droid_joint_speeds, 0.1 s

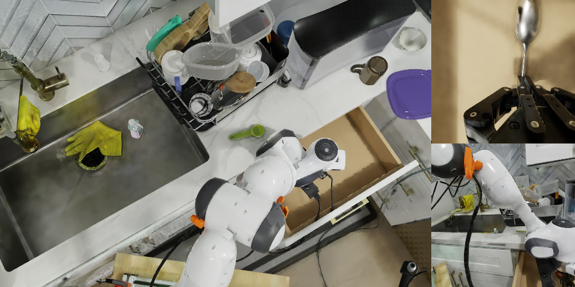R joints -12 43 -18 -111 30 156 -10, 535 -327 50, 6 -6 -100, 67 74 0, 7. Camera 151 -42 1692, 25 4 -97, 15 -99 0

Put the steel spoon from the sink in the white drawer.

[0.01, -0.01, -0.01, 0.00, 0.00, -0.02, 0.00, 1.00]
